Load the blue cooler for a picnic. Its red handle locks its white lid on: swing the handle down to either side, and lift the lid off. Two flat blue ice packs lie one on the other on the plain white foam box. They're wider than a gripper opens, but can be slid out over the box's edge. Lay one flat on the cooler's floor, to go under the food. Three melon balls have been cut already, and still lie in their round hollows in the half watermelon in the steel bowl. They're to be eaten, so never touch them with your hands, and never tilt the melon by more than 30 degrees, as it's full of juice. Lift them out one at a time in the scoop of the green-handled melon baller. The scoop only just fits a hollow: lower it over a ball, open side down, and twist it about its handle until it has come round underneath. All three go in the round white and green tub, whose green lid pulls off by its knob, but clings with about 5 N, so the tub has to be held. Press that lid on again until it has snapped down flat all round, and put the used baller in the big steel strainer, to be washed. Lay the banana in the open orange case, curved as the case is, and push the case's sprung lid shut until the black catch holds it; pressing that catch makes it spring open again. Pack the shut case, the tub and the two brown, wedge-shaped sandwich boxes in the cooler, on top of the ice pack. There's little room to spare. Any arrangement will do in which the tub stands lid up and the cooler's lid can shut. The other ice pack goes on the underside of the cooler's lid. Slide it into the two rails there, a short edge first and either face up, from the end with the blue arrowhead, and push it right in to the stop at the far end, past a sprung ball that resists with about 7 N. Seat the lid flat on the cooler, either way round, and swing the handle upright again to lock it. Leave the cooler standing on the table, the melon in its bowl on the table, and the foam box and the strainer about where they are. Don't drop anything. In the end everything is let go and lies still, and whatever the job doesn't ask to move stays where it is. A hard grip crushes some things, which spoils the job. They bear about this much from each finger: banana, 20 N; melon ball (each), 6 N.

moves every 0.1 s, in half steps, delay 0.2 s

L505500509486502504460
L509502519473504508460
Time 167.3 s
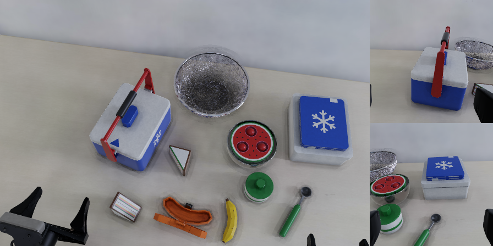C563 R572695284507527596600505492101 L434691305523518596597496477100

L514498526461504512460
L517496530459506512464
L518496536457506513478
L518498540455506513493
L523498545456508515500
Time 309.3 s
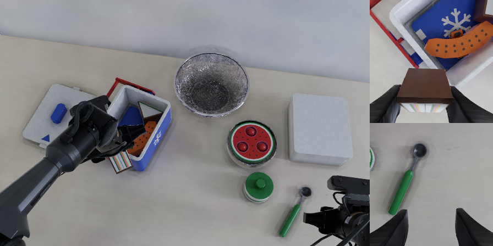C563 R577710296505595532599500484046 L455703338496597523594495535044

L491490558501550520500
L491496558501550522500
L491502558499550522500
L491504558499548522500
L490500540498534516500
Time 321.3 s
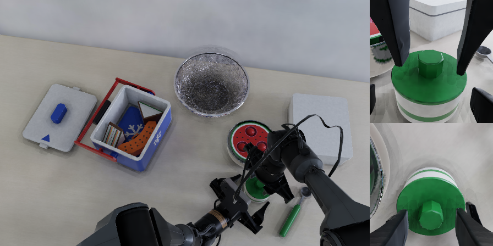C563 R543731323494600495552499415046 L543736321570532563567498426093

R500508500 L512512510
R500506500 L512512510
R502506498 L512512510
R502506498 L511512508
R500504500 L507510505
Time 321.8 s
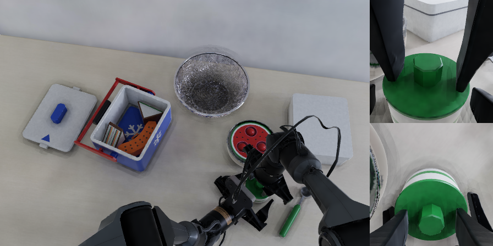C563 R543732323494600496552499415046 L546738323571532563567498426093

L502508502
R502504498498500500494 L500506500499502504494
R502504498498500500494 L500506500499502504494
R502502498498500500489 L500504500498502502489
R501502496498498500489 L500502500498502502489
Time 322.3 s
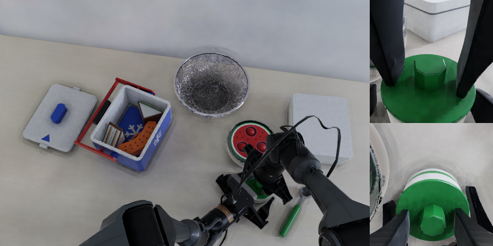C563 R543732323493600497552501414041 L547739324570533563567499426088

R501502496498498498489 L500502500500502500489
R503502493496498499489 L500500500500500500489
R503502495498500498489 L500498500500500500489
R504504497498500498489 L500500500500500500489
R502504498498500500489 L500500500500500500494
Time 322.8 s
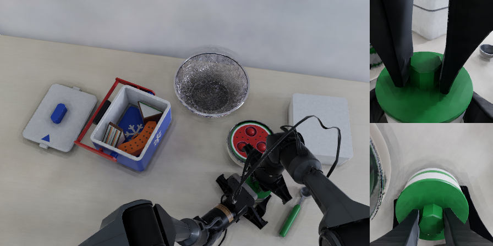C563 R542732323493600497552501415024 L547739324571534562566499425070

R502502498498500500494 L500500500500500500494
R502502498498500500494 L500500500500500500494
R502502498498500500494 L500498500500500500504
R502502498498500500505
hold
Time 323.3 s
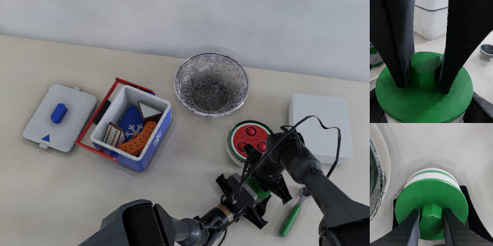C563 R542732323493600497552501415023 L547739324571534562566499425070

hold
R502494500 L500502500
R502488500 L500504498
R502482500
R502474500
R502468500
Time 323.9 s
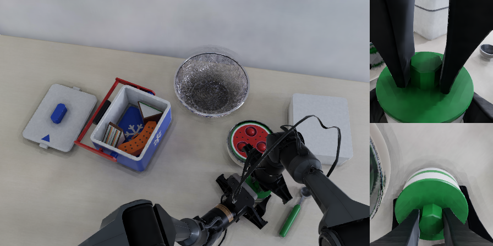C563 R542732323493600496552500415023 L547739324571534562566500425070

R500464500
R499460504
R497456509506500501500 L497504505
R497452509506500501500 L497504505
R497450509508502501500 L496504503
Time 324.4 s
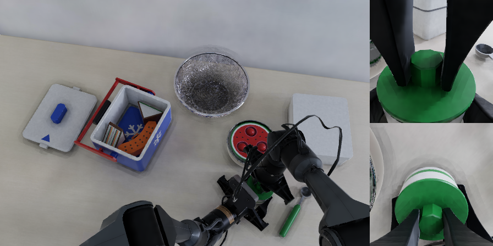C563 R543731322494600492552497415023 L547739323572533561565500424070

R497456509508502501500 L498502502
R496464515510502500500
R495468519512500502500
R495468519512500502500
R495468519512502502500
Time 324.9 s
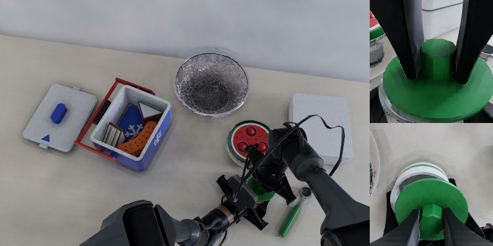C563 R543729320494599490553495415023 L547739323571534562566500424070

R495468519512502502500
R496474517510500500500
R498484510506500501500
R499494506
hold
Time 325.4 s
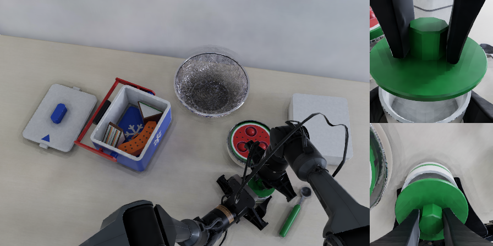C563 R543725322493600495552499415023 L547739323571534562566500424070

hold
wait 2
L498500500500500500524
L500500500500500500524
L500500500500500500514
L500496502
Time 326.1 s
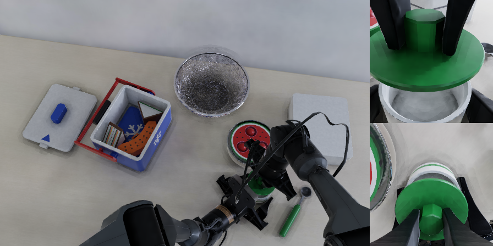C563 R543725323493600495552500415023 L547740323571534562566500424092

L500494502
L500494500
L502494500
L483482480
L462470463
L465472467
L457468468499498496500
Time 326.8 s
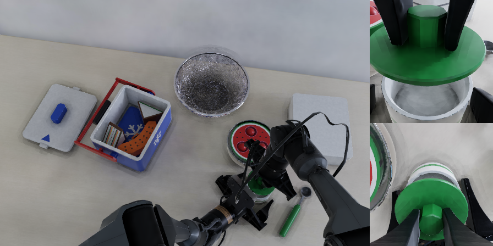C563 R543725323493600495552500415023 L544739322570535562566500425093

L441466473499494496500
L438466475499492496500
L432468490501488496500
L425470501501484496500
L416470509500480498500
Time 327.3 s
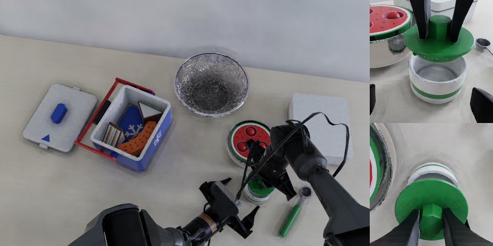C563 R543725323493600495552500415023 L533733317568535564568500427093

L438478507500486498500
L436478508501484496500
L429478509501484496500
L415474511502480498500
R480490501504502501500 L411472512500480498500
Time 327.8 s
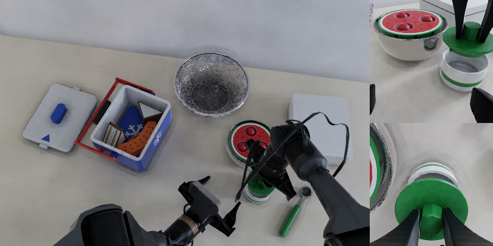C563 R543725323493600495552500415023 L521729318562535570575500434093

R460480504509502503500 L409470514500478498500
R447472508513504504500 L407472514502478498500
R431480511510504502500 L407472512502478498500
R423494514507506503500 L407472512502478498500
R417506515504506501500 L409472512502480498500
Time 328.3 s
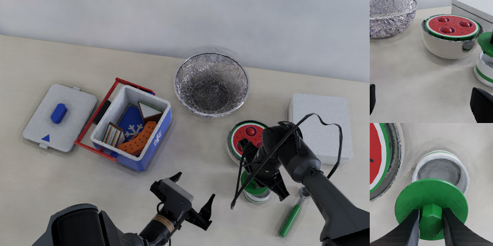C563 R536722323492600499551503414023 L501723321551535579584500446093

R417522513500506500500 L409474512502480498500
R419530510498506500500 L408474510502480498500
R421532510496506499500 L408472510502478498500
R450522506 L436480508502484498500
R448522506 L436482508502486500500
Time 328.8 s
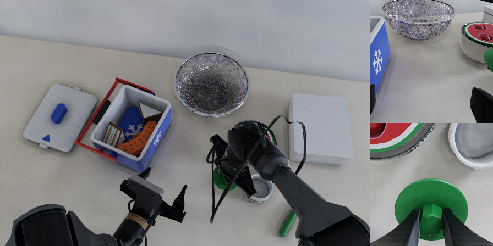C563 R518725326491600501548505412023 L483718323540535585591500458093

R442524505496504499500 L426480507502484500500
R432528506496506499500 L416478507500482502500
R449522500496504499500 L436486504500488502500
R461524498495504497500 L444492503499490504500
R467526499495504497500 L450494502499490504500
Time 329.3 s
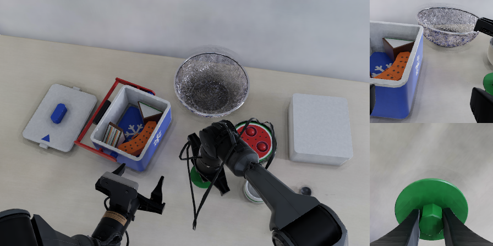C563 R505730328490600500546505411023 L470712326530533589595498469093

R470528501495504497500 L452494501499490504500
R476526500 L456496501498492502500
R481520497 L464498500498494502500
R493520497 L477502497
R499520496495500497500 L491504495
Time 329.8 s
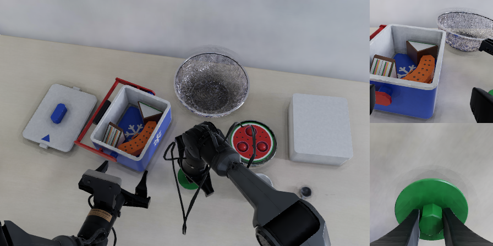C563 R498734329491600499544503410023 L461710327524533591597498476093

R502522498 L495504495
R502522500 L497504494
R504520497 L497506494
R502520500 L497506494
R502514500 L495504497
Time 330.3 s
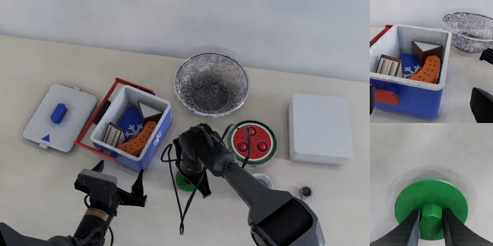C563 R498738329492600497544501410023 L460710327523533591597498476093

R504512497
R504510497
R504510497
R504510497
R504510497
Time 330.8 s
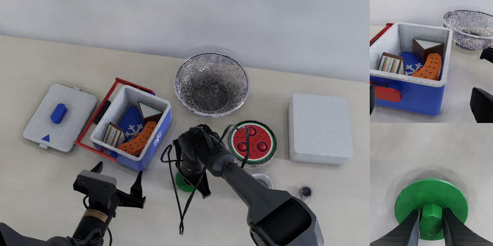C563 R498738329492600497544501410023 L460711327523534591597499476093

R504508497
R504504497
hold
hold
hold
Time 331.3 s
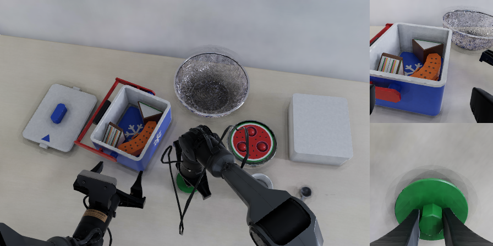C563 R498740328492600496544500410023 L460711327523534591597499476093

R500500500500500498522
R500500500500500498522
R500500500500500500512
hold
hold
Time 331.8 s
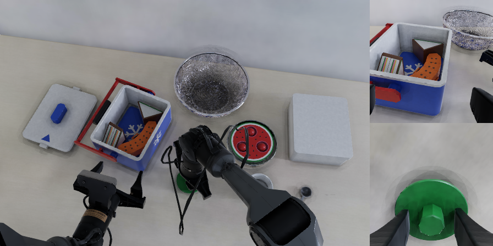C563 R498740329493600497544500410044 L460711327523534591597499476093

hold
R504470501502500502500
R509440503507500505500
R540420494509494507494
R568414484509488507494
R590442478505484503495
R592470478502482502500
R586488479500482502500
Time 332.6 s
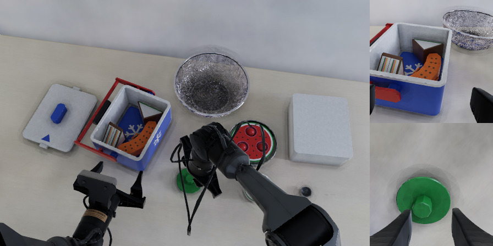C563 R507727326490600500549505413038 L460711327523534591597499476093

R582498479498480502500
R582502479498480502500
R582504479498480502500
R582504479498480502500
R584504479498482500500
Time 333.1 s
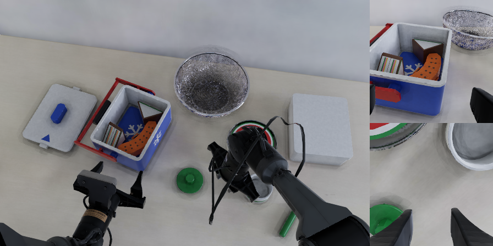C563 R525727321491599496560503420037 L460711327523534591597499476093

R584504477498482500500
R584504477498480500500
R584504477498480500500
R582504477498480502500
R584504477498480502500
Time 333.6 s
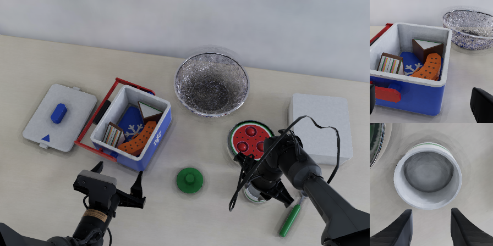C563 R542729316492599492570500428037 L460711327523534591597499476093

R578504480500482500500
R568504482500484500500
R556502485500486500500
R549502487500488500500
R541500490500490500500
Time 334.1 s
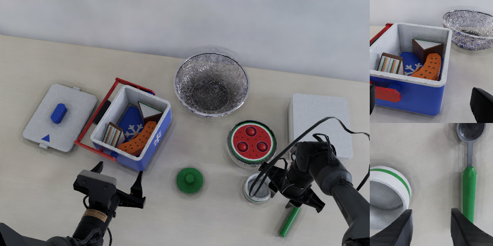C563 R557730312491599488577499436037 L460711327523534591597499476093

R535500491500492500500
R529500492502492500500
R525498492502494500500
R523498494502494500500
R521498495
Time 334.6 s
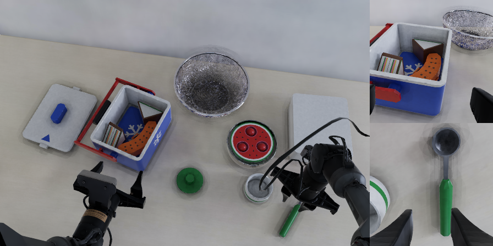C563 R563731310492599487581499441037 L460711327523534591597499476093

R521500495500496498500
R519498495
R514498496
R510498498
R506498499
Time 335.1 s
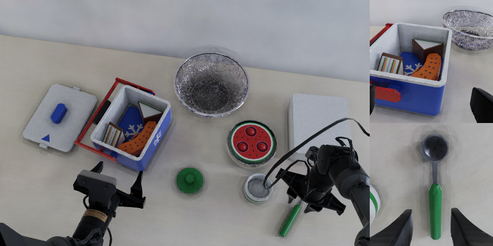C563 R566731309492599487582499442037 L460711327523534591597499476093

R506498499
R506498499
R506498499
R504498499
hold
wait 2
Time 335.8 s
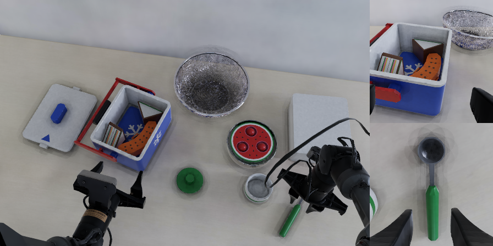C563 R567731309493599487582499443037 L460711327523534591597499476093

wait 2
R498520498500498500500
R497536496
R495544497
R494538499
R494534499
R492530499
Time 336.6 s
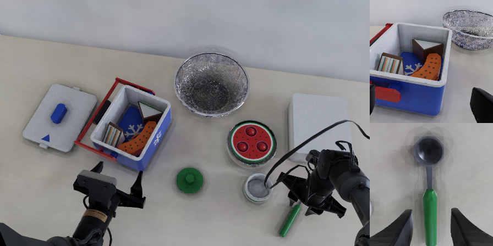C563 R567735308493599488582499443037 L460711327523534591597499476093

R491530497
R491528497
R491526497
R491526497
R491526495
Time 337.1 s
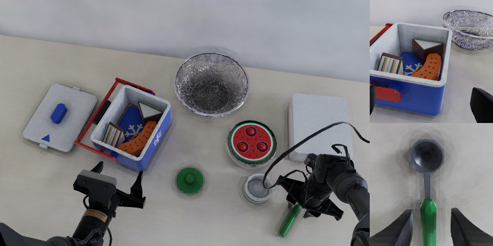C563 R568739308493599488582499443037 L460711327523534591597499476093

R490520498
R490514498
R490510498
R491510497
R491508497
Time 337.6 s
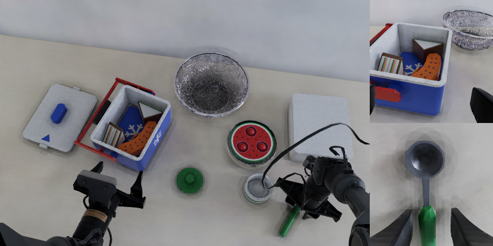C563 R568742308494599488582498443037 L460711327523534591597499476093

R491508497498500502492
R491506497498500502492
R494504499500500502485
R496502501500500500485
R500502500500500500486
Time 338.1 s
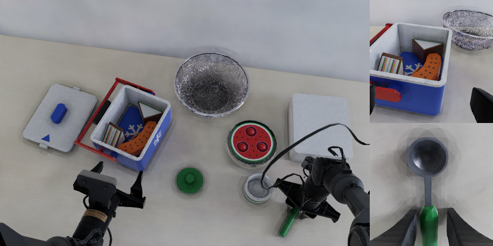C563 R567743308493599487582499443023 L460711327523534591597499476093

R500500500500500500490
R500500500500500500490
R500500500500500500494
R500500500500500500494
R500500500500500500494
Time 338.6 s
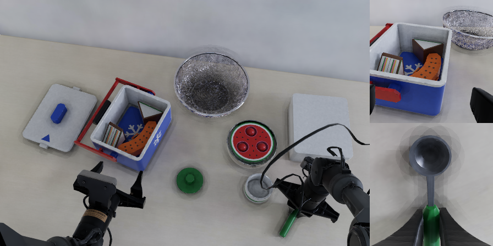C563 R567743308493599488582499443016 L460711327523534591597499476093

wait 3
R498478502501502504490 L532498495499506494494
R497456505503502506490 L561496491496512486494
R495448509505502507490 L569496491496514484489
R491450518510506513490 L580496494493514481489
R488458524513508518490 L588496493493516479489
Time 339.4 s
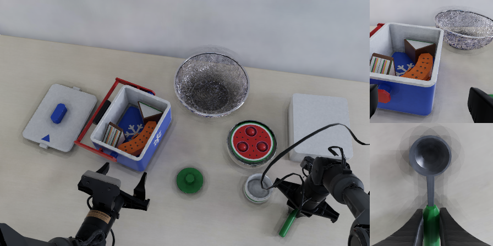C563 R565740308491599488582501443016 L466710325529534589596495471084

R482462527515510522490 L598494491492518477489
R485468522513508518490 L576494492495514483489
R486468524513508518490 L578494492495514481489
R484468527515508520490 L584494491495516479489
R482466529518508524490 L596492489492518477489
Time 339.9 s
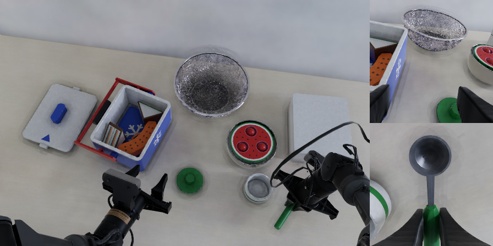C563 R562735311478597495578515439016 L480709324542533585591483462062

R486470524515506518490 L577494490495516483489
R486470524515506518490 L577494490493516483489
R483470523515508520490 L585494489493516481489
R482468525517510522490 L597492487492518477489
R487472520515508518490 L577494490495514481493
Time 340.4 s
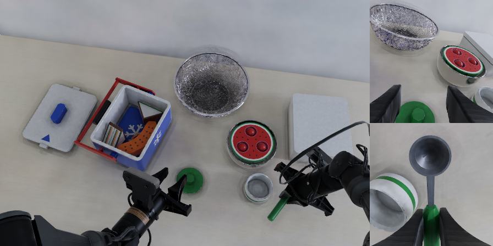C563 R557731315464593504571530437016 L496708322554530578583470454041

R487472522515508518490 L577492490495516481500
R486470524515508520490 L585490489495516479500
R484468527517510522490 L597486487494518477500
R487472522515508518490 L575488489495516481500
R486468524515508520490 L575488489495516481500
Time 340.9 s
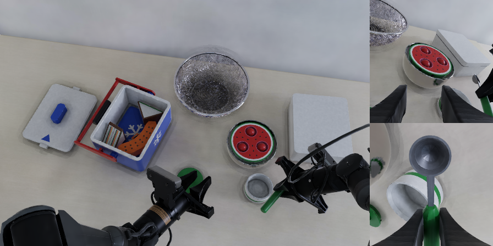C563 R553727319452586514562545436016 L512708320566526571574458447034

R480464529518510526490 L583490487495516479500
R480466525518510524490 L577490490495514481500
R474462526519510530490 L551490492498510486500
R470458531521510533490 L528490496501506492500
R477464524518508526490 L516492498
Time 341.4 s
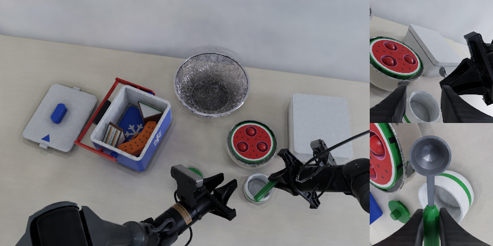C563 R549723324441576526550560437016 L525707318575521563564449442034

R477466522516508526490 L512490500
R479470519514508526490 L510490500
R479470521514506526490 L510490500
R484474515511504519490 L508492501
R488476512511504517490 L506494499
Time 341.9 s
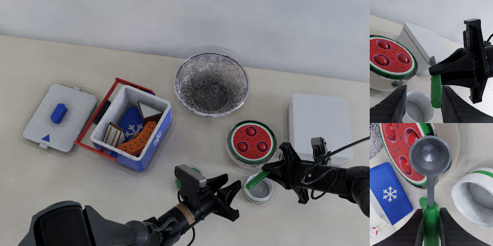C563 R544717329431562538534573441016 L526707318575520562562449441034

R487478510511502517490 L504498497
R485478510511502517490
R485478510510502515490
R485478510508502515490
R483478509508502515490
